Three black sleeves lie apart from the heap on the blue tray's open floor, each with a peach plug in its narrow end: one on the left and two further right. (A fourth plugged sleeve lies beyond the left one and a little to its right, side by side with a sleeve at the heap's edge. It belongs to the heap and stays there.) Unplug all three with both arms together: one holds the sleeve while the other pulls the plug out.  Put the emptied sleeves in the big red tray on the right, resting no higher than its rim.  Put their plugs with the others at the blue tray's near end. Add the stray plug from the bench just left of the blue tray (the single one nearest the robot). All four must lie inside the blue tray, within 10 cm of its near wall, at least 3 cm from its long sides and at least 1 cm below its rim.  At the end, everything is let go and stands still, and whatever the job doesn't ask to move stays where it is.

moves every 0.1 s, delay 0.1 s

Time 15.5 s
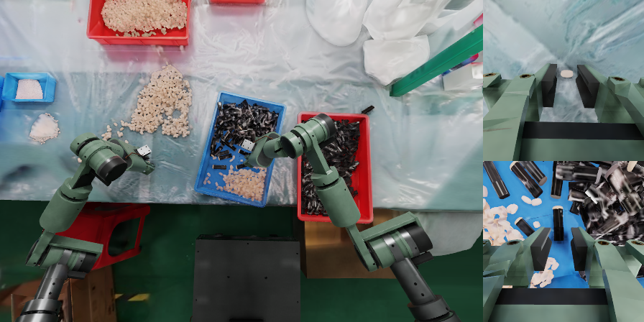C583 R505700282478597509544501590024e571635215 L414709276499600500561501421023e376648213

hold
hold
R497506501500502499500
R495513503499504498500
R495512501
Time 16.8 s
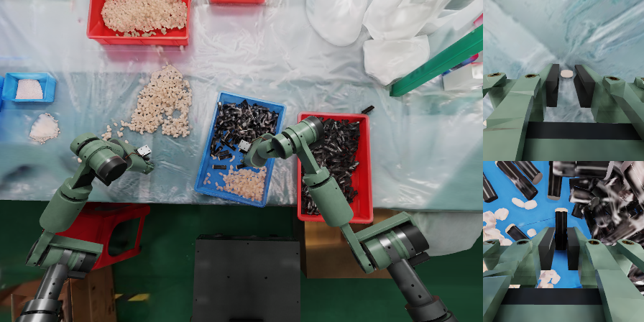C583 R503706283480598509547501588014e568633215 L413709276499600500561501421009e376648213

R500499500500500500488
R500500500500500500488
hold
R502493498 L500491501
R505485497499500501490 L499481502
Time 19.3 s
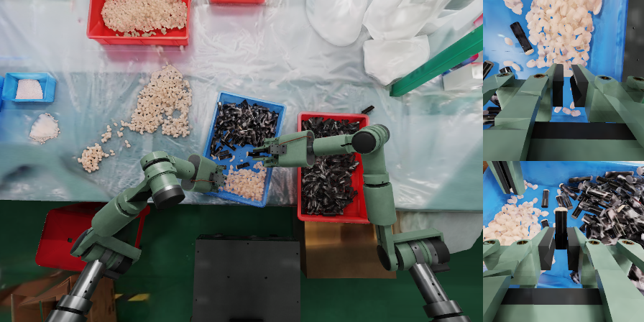C583 R510691280433574501504501600014e593651209 L483698259533594493477501403009e403649217

hold
hold
hold
hold
hold
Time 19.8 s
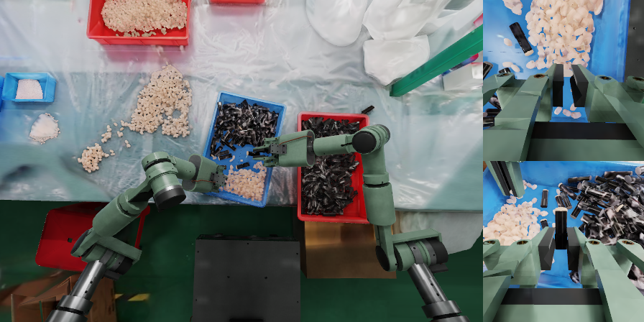C583 R510691280433574501504502600014e593651209 L483698259533594493477501403009e403649217

L500500500500500500516
L500500500500500500516
L500500500500500500512
hold
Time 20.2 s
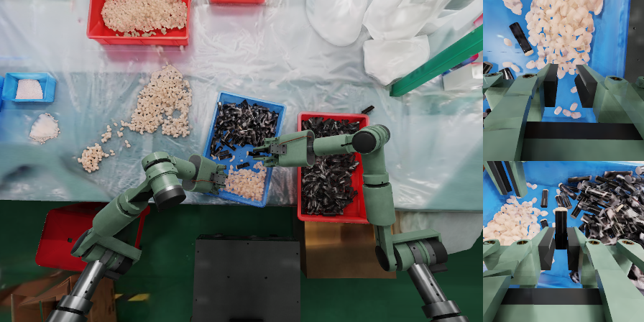C583 R510691280433574501504502600014e593651209 L483698259533594493477501403022e403649217

hold
hold
hold
L497491501
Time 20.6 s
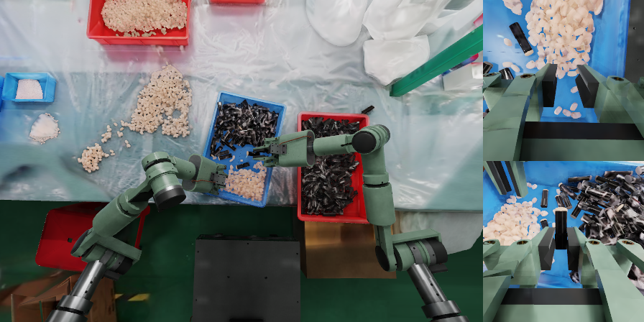C583 R510691279433574501504502600014e593651209 L483698259533594493477501403022e402649217

L493482502
L497476510500497492500
L501474518499495485500
L508478528496493475500
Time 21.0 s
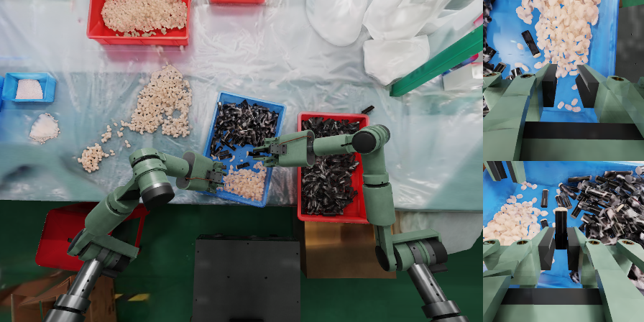C583 R510691279433574501504502600014e593651209 L483688264548587493481503402022e398650216

L516482535495490467500
L519486535495489467500
L522487532495491468500
L521493522496493479500
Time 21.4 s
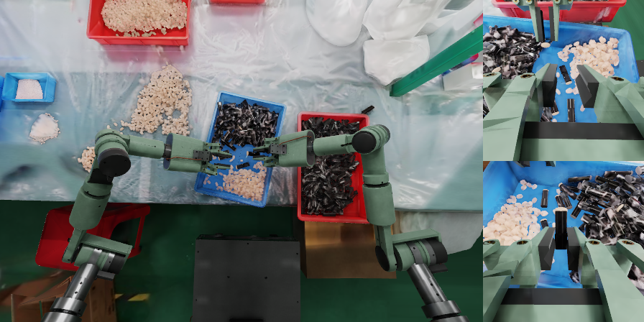C583 R510691279433574501504502600014e593651209 L490682278581559497494503400022e395654212

L521499512498496489500
L515503506500499496500
L510505501
L505503500
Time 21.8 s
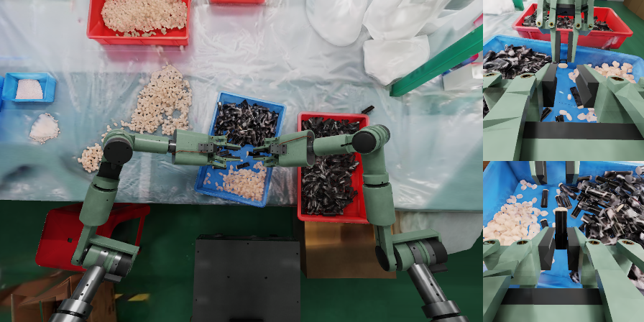C583 R510691279433574501504502600014e593651209 L497683280586551498498501400022e398657210

hold
hold
hold
L505502502
L509505503500501498500
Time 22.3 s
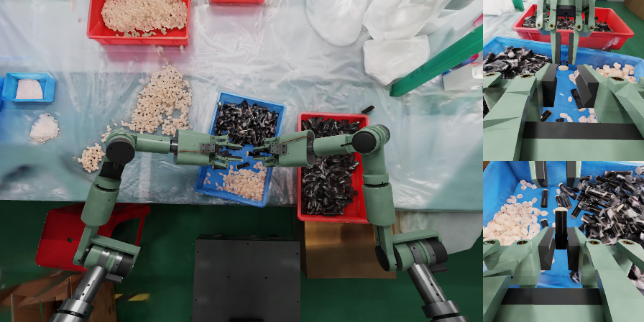C583 R510691279433574501504502600014e593651209 L498685281586551498497501400022e400656211

L513508502
L514509500
L510507500
L507504500
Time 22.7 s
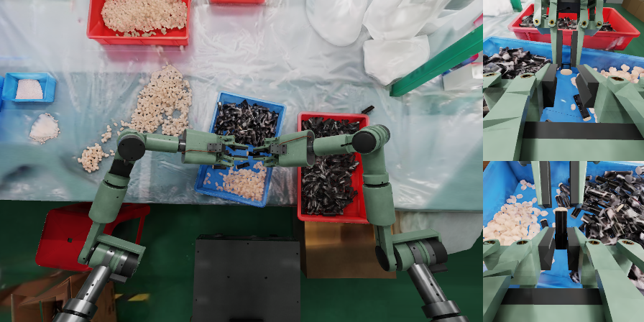C583 R510691279433574501504502600014e593651209 L503688281587549498497501400022e403656211

L504502500
hold
hold
hold
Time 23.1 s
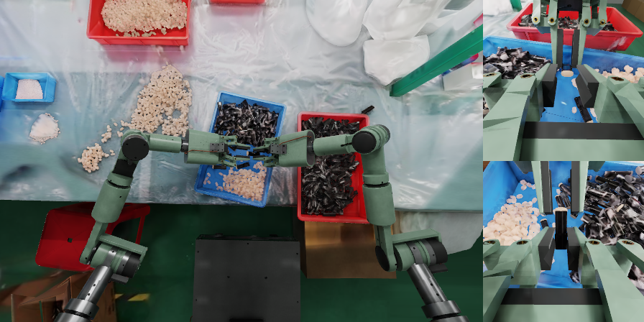C583 R510691279433574501504502600014e593651209 L504688281587549498497501400023e404656211

L500499500500500501484
L500500499500500501484
L494498499500500500490
L489495500
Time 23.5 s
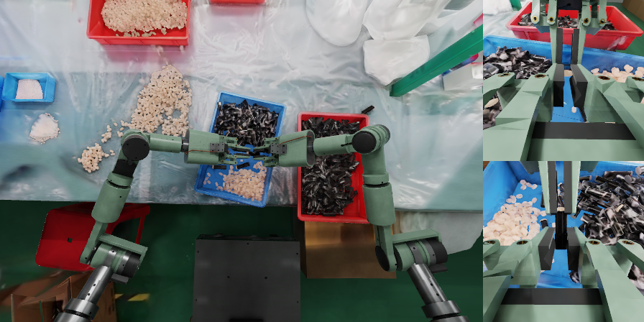C583 R510690279433574501503501600014e592651209 L504688281587550498497501400008e403656211

L481494497500501503500
L474493493500502507500
R507494500 L478500481503505519500
R514487500 L483509470505507529500
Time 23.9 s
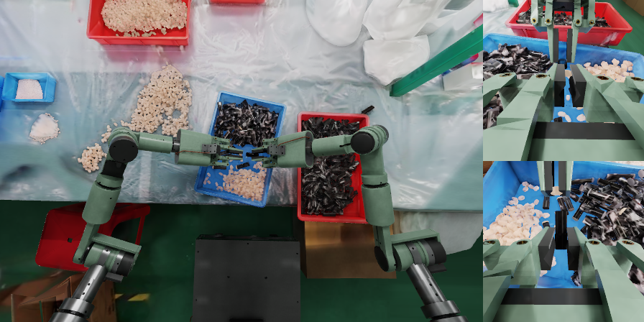C583 R511689279433574501503502600014e593651209 L493687275575566495492502400006e401653214

R516486501500499498490 L488514462505509534500
R517488502500499496490 L488515459506510536500
R534492505500500491490 L493520467505509528500
R550496507500500487490 L499523477503506520500
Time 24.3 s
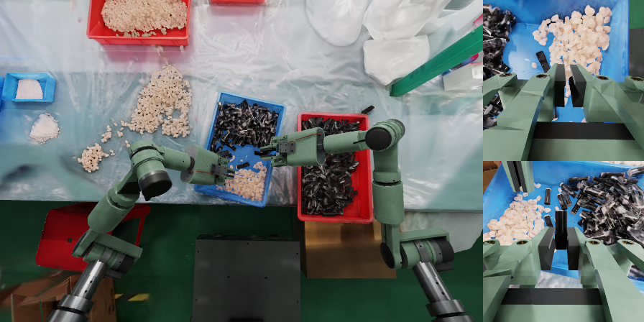C583 R520685279438579500503502600014e597648212 L490693261541591493478503402006e404650217

R558499508500500485490 L502522487501502510500
R561500509500500484490 L504518496
R564500509500500483490 L503510498
R563500508499500483490 L500502499
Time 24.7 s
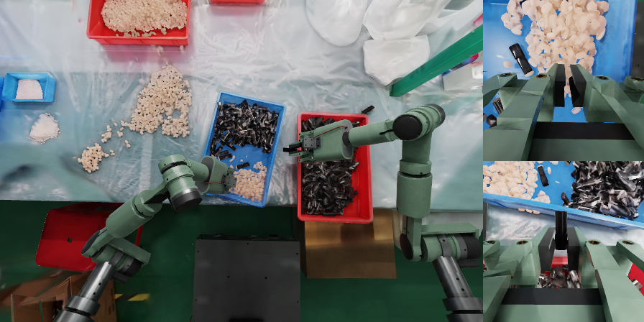C583 R546685283458591499503502600014e605643218 L490701258533594493477500403006e409649216

R555503508499500485490e512487509
R547504507500500488490e509492506
R526514503500500493490
R508522501500500497490
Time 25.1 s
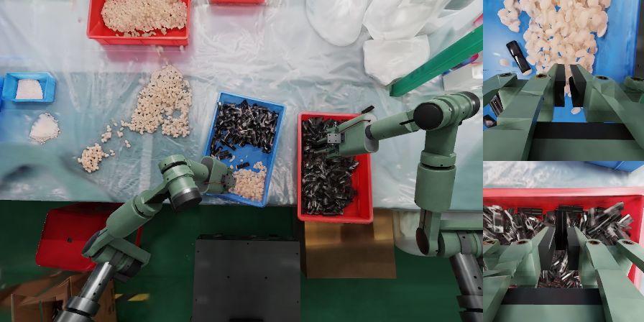C583 R565687286475597499503502600014e610639220 L490701258533594493477500403006e409650216

R500521500 Le496496504
R497517500 Le496496504
R498509500
R499502499
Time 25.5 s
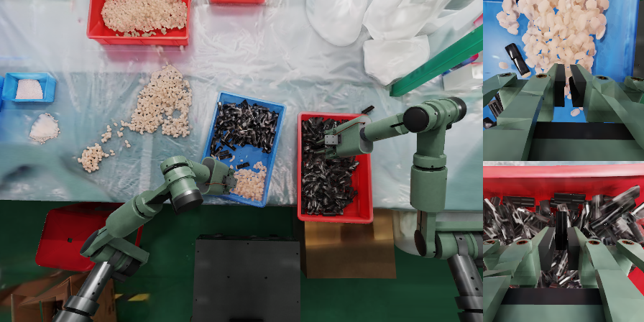C583 R565694286476597499503502600014e611641219 L491701257532594493476501403006e409649217

hold
hold
R500501500500500500517 L500500500500500500518
R500500500500500500517 L500500500500500500518
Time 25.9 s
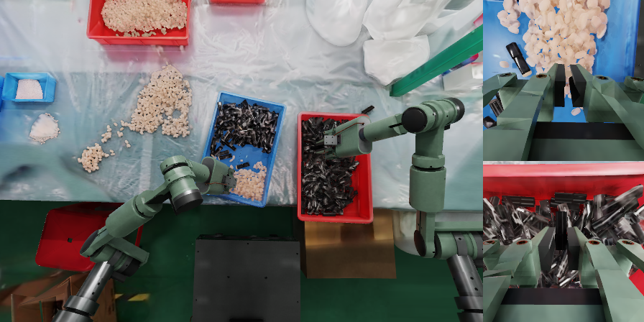C583 R565694285476597499503502600020e611641219 L491701257532594493477501403015e408649217

R500500500500500500515 L500500500500500500514
hold
hold
hold
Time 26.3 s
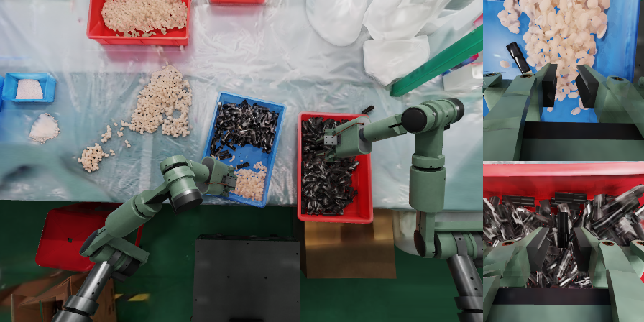C583 R565694285476597499503502600029e610640220 L491700257532594493476501403022e406649217

hold
R503489501 L496488502
R505478501 L492477504500500499500
R490478498500499501500 L487467521498496484500
R475482495500497502500 L483460536496491471500
R456490492500496502500 L481460544495488464500
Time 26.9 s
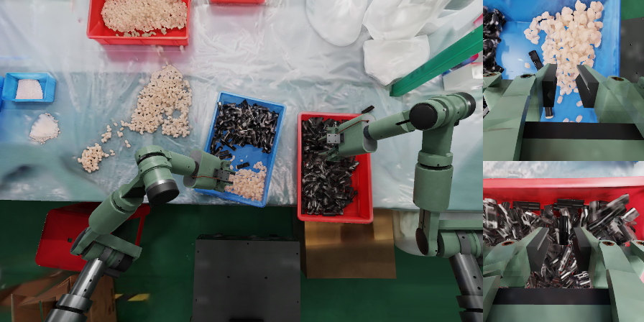C583 R559686284475597498501502600029e605638221 L486684268559580494485503401022e398650216

R442498491500496502500 L483462547495488460500
R437501489500495503500 L485474536495490470500
R437500489500494503500 L491484523496494481500
R438500489500495503500e457494495 L496493511499497491500
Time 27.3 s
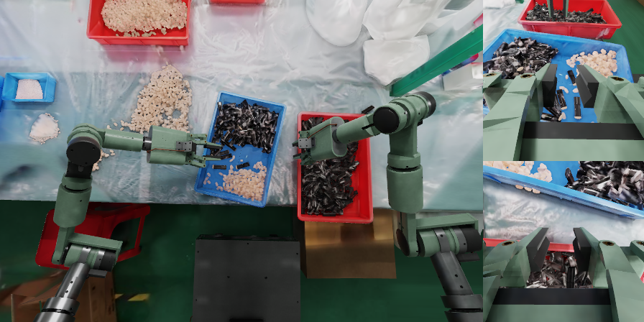C583 R536686281472596496494502600029e593636221 L480675281585553498497501400022e388653212

R437500489500495503500e456492494 L499497503
R442505489500495502500
R446509490500495502500
R464515493500497502500
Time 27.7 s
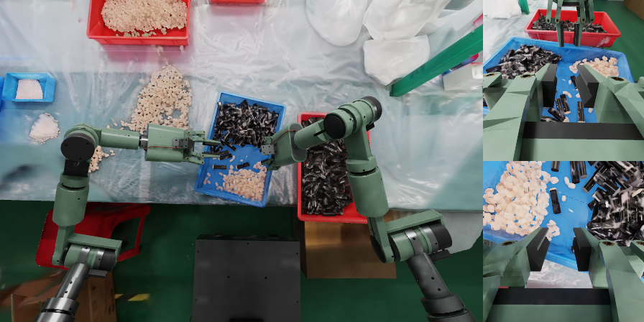C583 R511688277468595494487502599029e579634219 L480674282586551499498501400022e388654212

R481520495
R487524495500499500500
R489526495
R492519495
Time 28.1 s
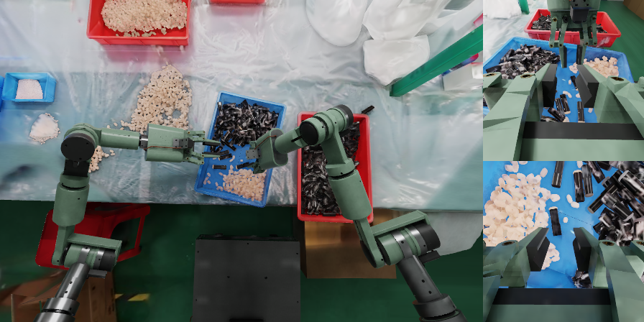C583 R504698274468594494486502599029e574634217 L480675282586551499498501400022e388654212

R495513496
R498506498
hold
hold
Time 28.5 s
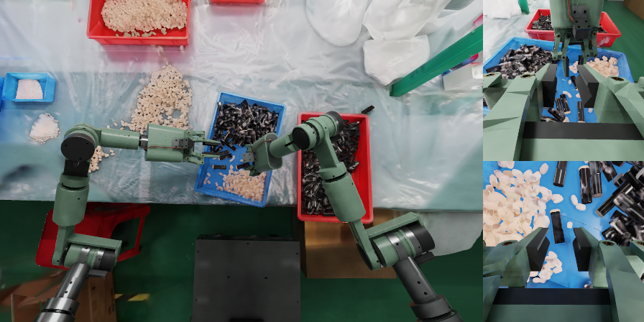C583 R503701274468594494486502599029e573635215 L480675282586551499498501400022e388654212

hold
hold
R498502499500500500471
R496503498500500500471
R495505497500500500483
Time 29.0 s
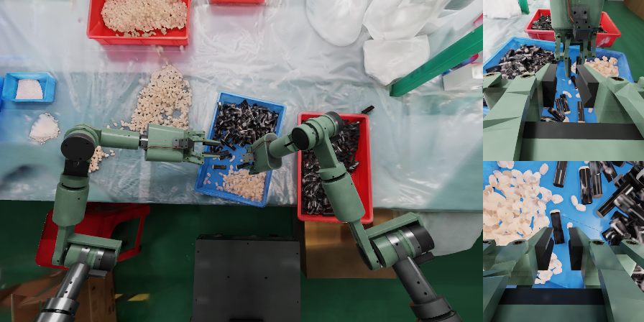C583 R502701273467594494486502599000e572635215 L480675282586551499498501400022e388654212

R496508497
R498508499
R499507500
R500503500
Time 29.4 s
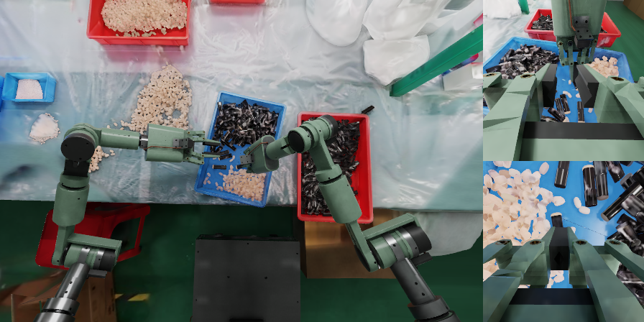C583 R501704273467594494486502599000e572636214 L480675282586551499498501400022e388654212

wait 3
R500502499
R499504499
R504503503500499501500
R509502506500497501500
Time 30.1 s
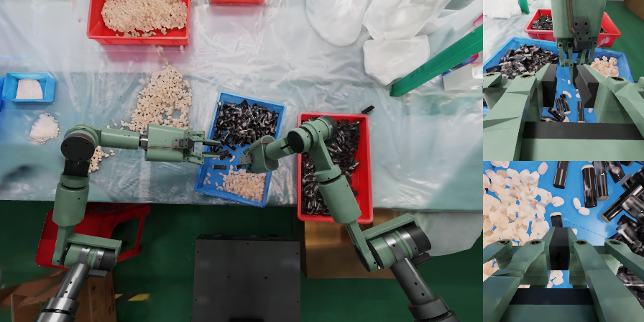C583 R500704273466594493484501599000e572635215 L480675282586551499498501400022e388654212

R514502507500494500500
R518502507500493499500
R517502507500494499500
R512501505500495499500
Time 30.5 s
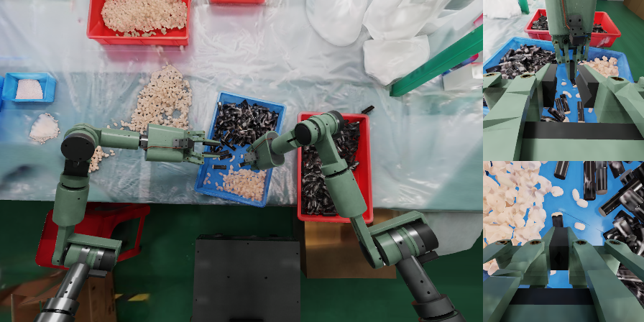C583 R505704276466593491475501597000e574634217 L480675282586551499498501400022e388654212

R507501503500505499500
R503502502500513499500
R501502502500515500500
R502502502500517500500
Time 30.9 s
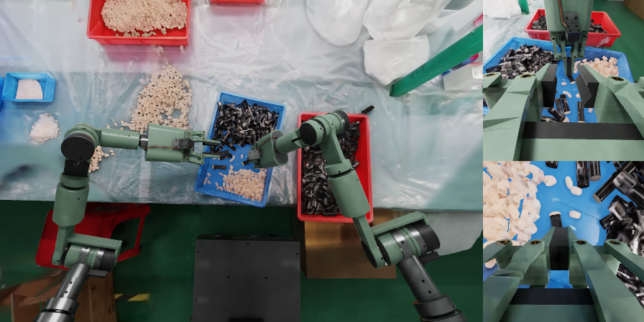C583 R507704277465594497493501600000e576638215 L480675282586551499498501400022e388654212

R502502503500517499500
R501503504500516499500
R500502503500516500500
R501502502500516500500
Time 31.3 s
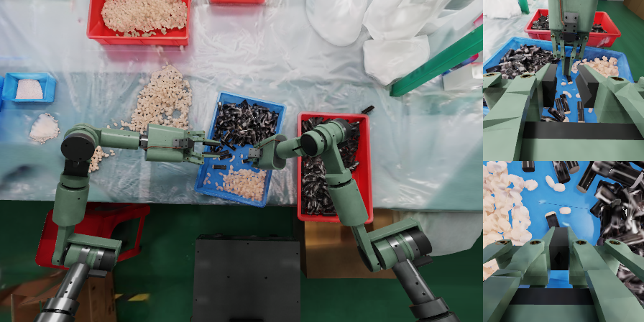C583 R507704279466594504516502599000e576643211 L480675282586551499498501400022e388654212

R501502503500516500500
R501502503500517500500
R501503502500517499500
R501502503500516499500
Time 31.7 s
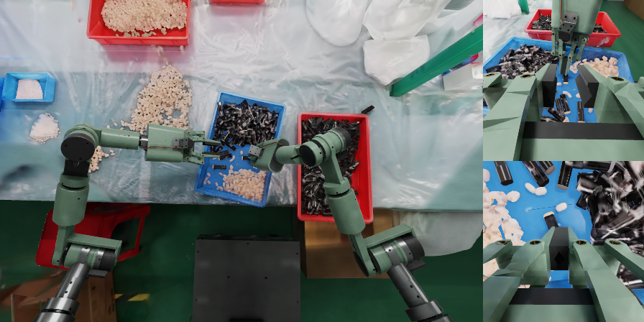C583 R507704281468594514545502590000e575647207 L480675282586551499498501400022e388654212

R501502503500515499500
R502502502500515499500
R502493501500507499500
R502484500500498499500
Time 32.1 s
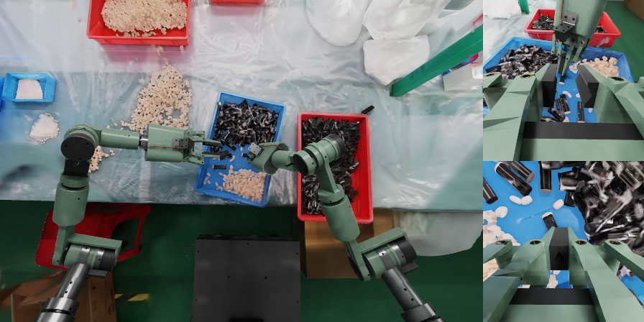C583 R507704281472594518558501582000e573646206 L480675282586551499498501400022e388654212

R501485501498485495500
R500490500496474490500
R499489502496477491500
R498490502496481493500
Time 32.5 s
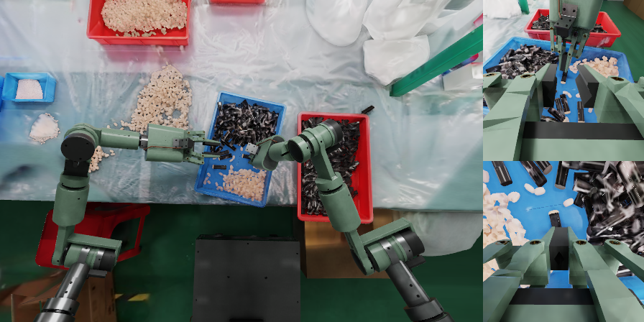C583 R507700280479598506531501595000e570637212 L480675282586551499498501400022e388654212

R499494502498490496500
R499496501
hold
hold
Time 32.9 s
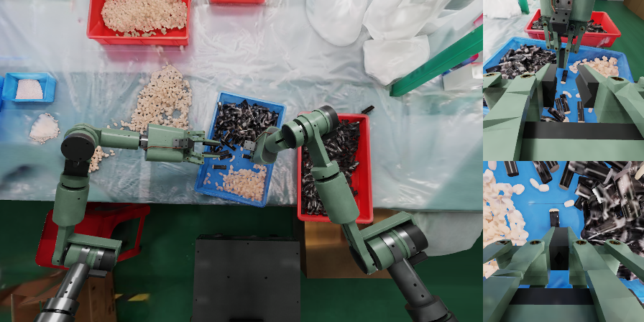C583 R508698281482598503523501597000e566629216 L480675282586551499498501400022e388654212

hold
R499504499500499500522
R498508498500499500522
R498507498500500500519
R499506498
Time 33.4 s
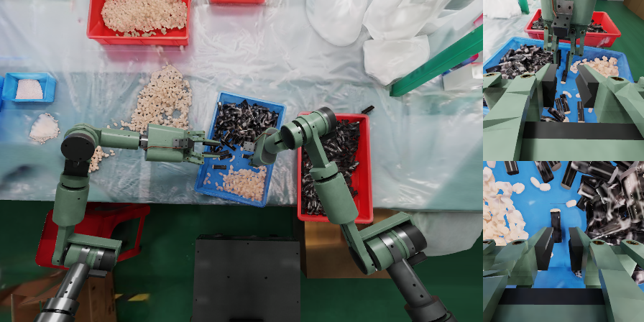C583 R507700281482598503522501597022e566630215 L480675282586551499498501400022e388654212

R499504499
hold
hold
hold
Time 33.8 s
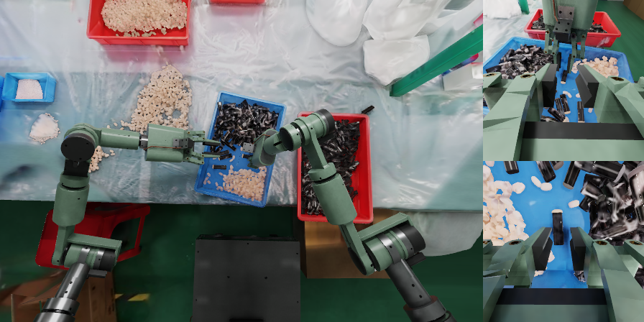C583 R507702280482598503522502598022e566631214 L480675282586551499498501400022e388654212

hold
R498507498500498500500
R496514496500495500500
R497514497500497500500
R498511499
R499506500
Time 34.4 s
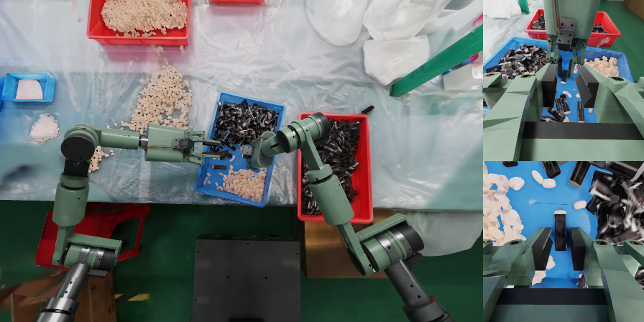C583 R506706280482598502519501598022e565631214 L480675282586551499498501400022e388654212

R499501500
hold
hold
hold
R500500500500500500478
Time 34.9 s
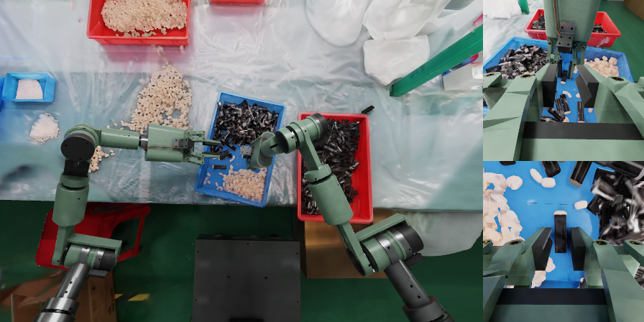C583 R506706280482598502519501598022e565631214 L480675282586551499498501400022e388654212

R500500500500500500478
R500501499500500500488
R500500500500500500488
R500500500500500500487
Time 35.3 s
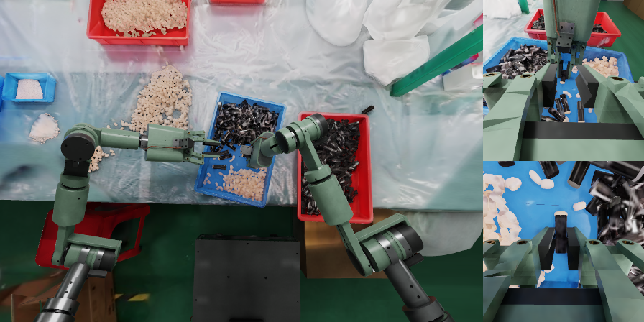C583 R506706280482598503519501598014e565631214 L480675282586551499498501400022e388654212

R502493500 L508505499
R505486501 L516511497
R505478501501498509490 L526517497
R505473500502495518490 L533521497
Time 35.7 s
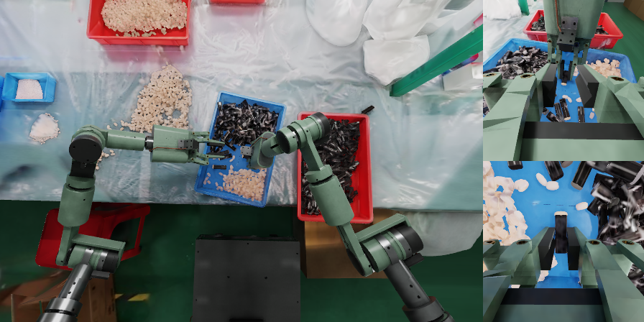C583 R506700279476597503516501599014e569635213 L487678282586550499498501400022e391655211

R506473501503493527490 L531517498
R505476500503491533490 L526512500
R505483500502494525490 L518509500
R505491500501497516490 L512505500
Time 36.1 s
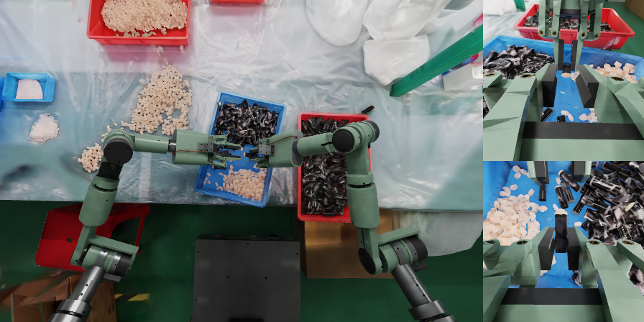C583 R509692279441580501504502600014e580647209 L498684281586551499498501400022e398657210

R502495500501499508490 L505502500
hold
hold
hold
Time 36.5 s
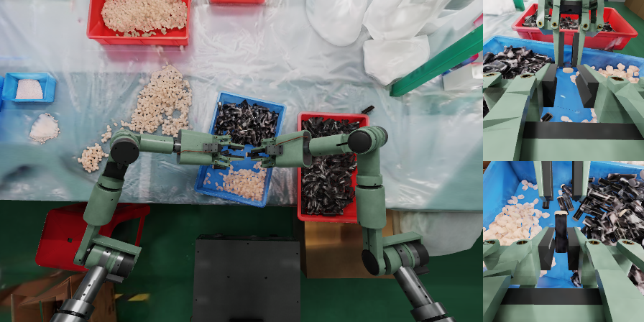C583 R508690279435576501502501600014e584650207 L499685281586550499498501400022e400657210

hold
L504505498
L509509496
L510507498
L508503500500501499500
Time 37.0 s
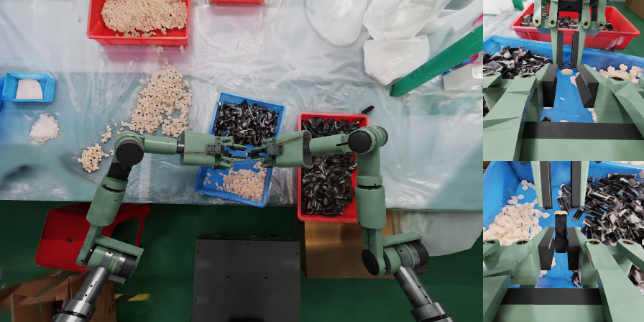C583 R508690279435576501502501600014e584650207 L502688280586551499498501400022e401657210

L504501500
L501499501
hold
hold
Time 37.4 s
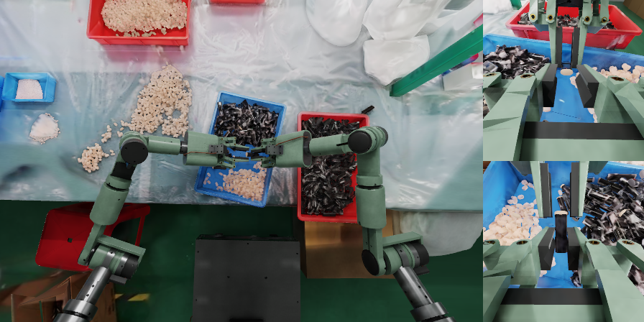C583 R508690279435576501502501600014e584650207 L503688280586550498497501400022e402657210

hold
hold
L500500500500500500484
L500499500500500500484
L495496500500500500490
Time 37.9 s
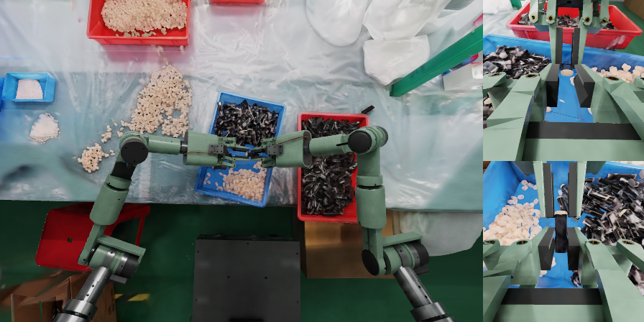C583 R508690279435576501502501600014e583650207 L503687280586550498497501400008e401657210

L489495500
L482494496500500504500
L476492492501501507500
R507495501 L482500479503506518500
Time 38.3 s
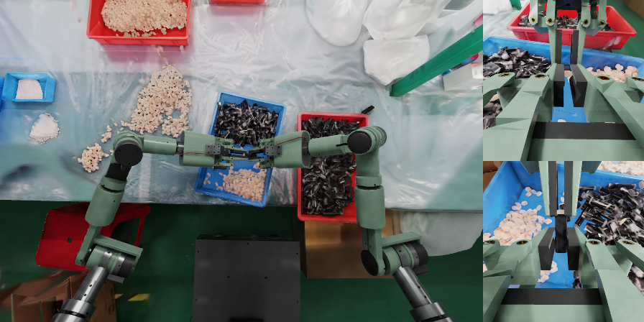C583 R508690279435576501502501600014e584650207 L497684279584554498496502400006e400655212

R511485500 L491508469504508528500
R515487499500499497490 L496512461505510533500
R519492499500499495490e512496508 L498515457506511536500
R535495499500500491490e518497509 L501520467505509529500
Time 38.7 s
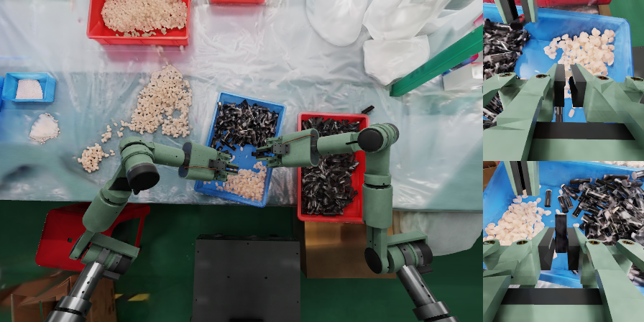C583 R514685278437578500502501600014e587649209 L493690262549587493482502402007e403651216

R551498498500500487490 L504523476503506520500
R558500498500499485490 L505521487501503509500
R562501498500499483490 L505517496
R562501498500500483490 L503509499
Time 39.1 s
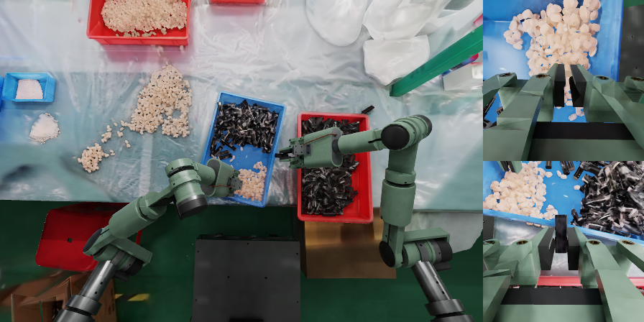C583 R541685277459591499502501600014e597647213 L496698256533594493476501403007e411648218

R562500498500500483490 L500502499
R554502498500500486490
R545505498500499488490
R525515498499499493490
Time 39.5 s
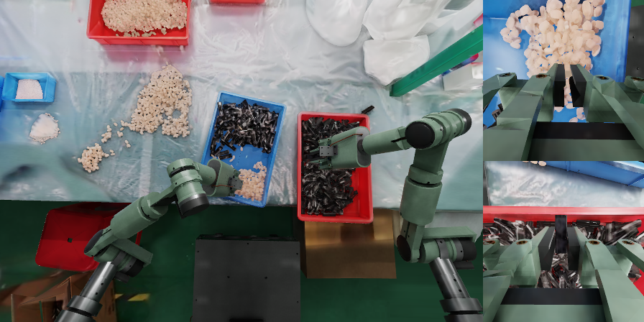C583 R561686276476597499501501600014e604646215 L495699256533594493476501403007e411648217

R508523498 Le496496504
R500523498 Le495496504
R497518499
R498509499
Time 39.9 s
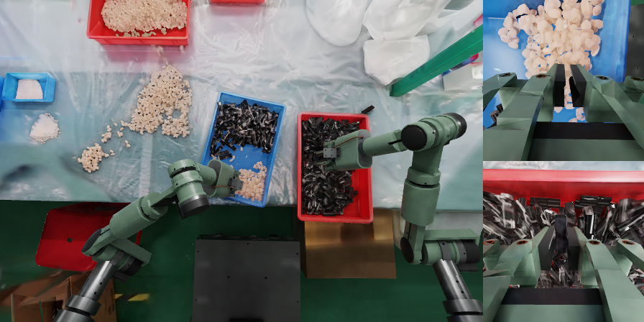C583 R564694276478598499502501600014e607648213 L495699255532594493476501403006e411648218

R500503499
hold
hold
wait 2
R500500500500500499517 L500500500500500500518
